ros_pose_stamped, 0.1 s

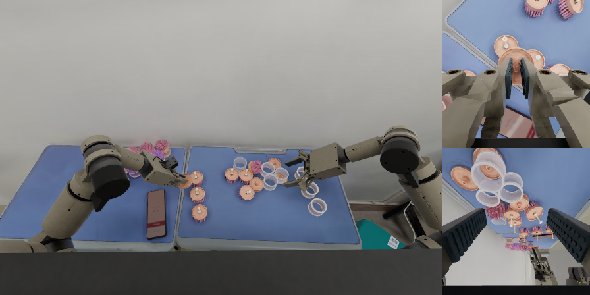R 422 -219 111, 16 59 -79, -97 25 -1, 72. L 411 124 104, 25 -39 -89, -80 -60 4, 10. Base. Head 0 53. Camera 78 0 721, 60 -1 -80, -1 -100 0
right_pose: {position: {x: 0.4215, y: -0.2187, z: 0.1112}, orientation: {x: -0.582, y: 0.747, z: 0.193, w: 0.257}}
right_gripper: {position: 0.0716}
left_pose: {position: {x: 0.4111, y: 0.1241, z: 0.1044}, orientation: {x: 0.870, y: -0.432, z: 0.204, w: 0.125}}
left_gripper: {position: 0.0100}
base: {forward: 0.0000, left: 0.0000, turn_left: 0.000}
head: {pan: 0.000, tilt: 0.920}

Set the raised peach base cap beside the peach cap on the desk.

right_pose: {position: {x: 0.4174, y: -0.2088, z: 0.1138}, orientation: {x: -0.590, y: 0.744, z: 0.189, w: 0.251}}
right_gripper: {position: 0.0724}
left_pose: {position: {x: 0.4071, y: 0.1106, z: 0.1064}, orientation: {x: 0.857, y: -0.451, z: 0.208, w: 0.136}}
left_gripper: {position: 0.0000}
